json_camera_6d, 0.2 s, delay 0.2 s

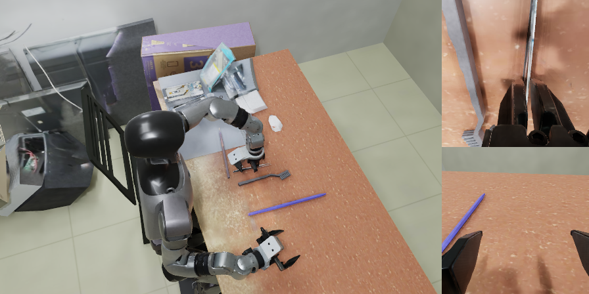R 201 290 1186, 84 -25 49, 48 76 -44, 81. L 120 70 1442, 4 54 84, -26 -81 53, 6. Camera 1262, 0 -54 -84
{"right": {"position": [0.201, 0.290, 1.186], "rotation": [0.261, -0.607, -0.750, 0.484, 0.755, -0.443], "gripper": 0.081}, "left": {"position": [0.120, 0.070, 1.442], "rotation": [-0.966, 0.237, -0.108, -0.257, -0.808, 0.531], "gripper": 0.006}}

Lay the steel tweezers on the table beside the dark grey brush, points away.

{"right": {"position": [0.201, 0.289, 1.186], "rotation": [0.261, -0.607, -0.751, 0.484, 0.755, -0.442], "gripper": 0.081}, "left": {"position": [0.121, 0.069, 1.442], "rotation": [-0.967, 0.234, -0.104, -0.254, -0.815, 0.521], "gripper": 0.028}}
